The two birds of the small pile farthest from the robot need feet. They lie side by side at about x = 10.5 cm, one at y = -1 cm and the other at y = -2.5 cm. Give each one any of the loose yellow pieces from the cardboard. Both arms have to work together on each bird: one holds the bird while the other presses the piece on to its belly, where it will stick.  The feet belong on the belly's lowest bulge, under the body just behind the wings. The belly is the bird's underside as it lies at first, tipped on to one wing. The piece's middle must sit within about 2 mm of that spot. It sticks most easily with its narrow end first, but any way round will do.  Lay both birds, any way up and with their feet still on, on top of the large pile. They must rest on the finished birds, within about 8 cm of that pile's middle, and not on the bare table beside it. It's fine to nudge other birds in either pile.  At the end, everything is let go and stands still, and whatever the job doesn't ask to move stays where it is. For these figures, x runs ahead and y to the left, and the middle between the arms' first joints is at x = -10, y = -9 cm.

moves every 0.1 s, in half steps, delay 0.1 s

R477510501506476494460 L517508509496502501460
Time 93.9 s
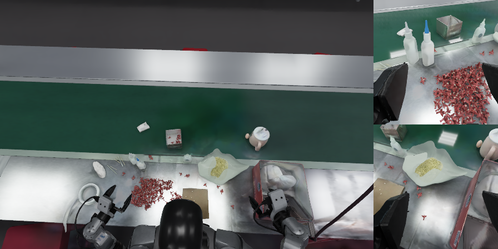C560 R568698285472559576595506531080e575690221 L431723292537522590593497462080e445727229

R455518503510452486460 L536514516493504504460
R441526505515436481460 L551518522490506507460
R435528505516430478466 L554518525490506507462e498496492
R434530503516430478478 L554520525490506507474e494494495
R434530501516428478491 L556520525489508505489
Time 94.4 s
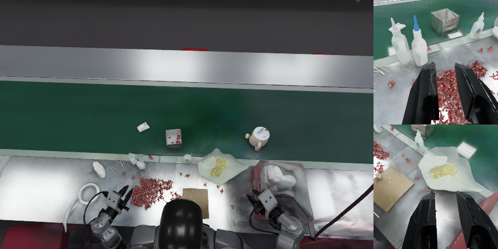C560 R558703286448555565574492566015e575693221 L439727296538530587592498460010e445727229

R434530501516428478500 L558518524489508505500
R434530501516428478500 L555520523488508508500
R435532501514430479500e519490534 L554524519486508510500
R437532498514430479500e520480540 L555524517486510510500
R437532498515428481500 L561526509484514509500
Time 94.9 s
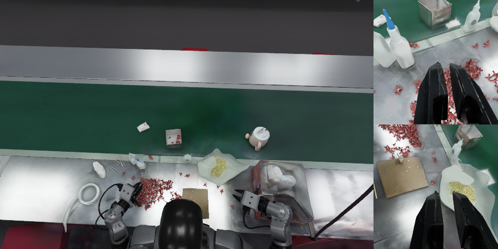C560 R546710287428558538528475592014e578694229 L449731301540542582590501456009e440724231

R437530500516430483500 L568524504484516509500
R439536500513430479500 L569522500485518511500
R441542497510430478500 L567524494485520511500
R443546498508432477500e508434588 L561526488483520512500
R445550498505434475500e500452596 L555528483481520512500
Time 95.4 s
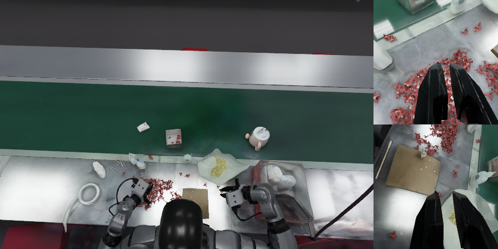C560 R534716291428569507473462588014e581690245 L460737301543557570584503445009e427714235

R451556496500436473500 L550528479479520515500
R453566496496438472500 L546532473477520515500
R463578495490440461500 L541532471478520517500
R471578500492442454500 L538534467478520517500e484474565
R477576507496444451500e438522600 L536536466476520518500e487468567
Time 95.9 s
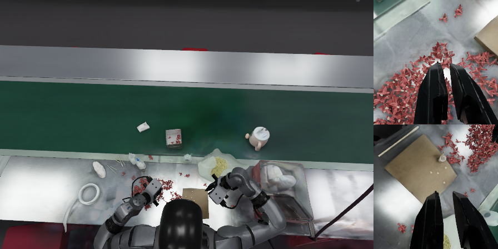C560 R523727294448582477427471562014e575693269 L469742297545571554574505433009e423712250

R479574513499444450500e433494596 L535536471476518518500
R482574516501444449500 L539532476477516513500
R479576513499444450500 L534538467472518517500
R490550509500464466500 L519528473479512513500e508488546
R504520507501484483500 L507516483487506506500e502488520
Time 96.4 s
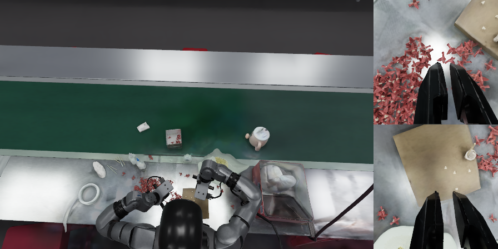C560 R517741298490593464404500527014e561694286 L476747292542583537563503422009e423709263

R507500504 L498508492
R497492503 L501498504
R495490504 L499496509
R493488504 L499496509
R494490502 L500496506
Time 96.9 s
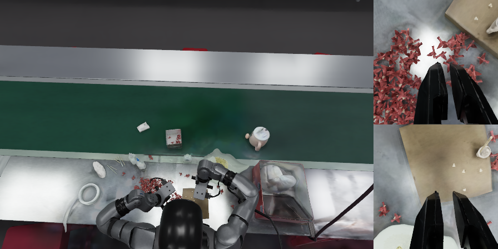C560 R518742298493593464404503527014e558693288 L476748291542584534563501422009e423708265

R496494501 L500496506
R496496501 L499496504
R499498502
R498498501
hold
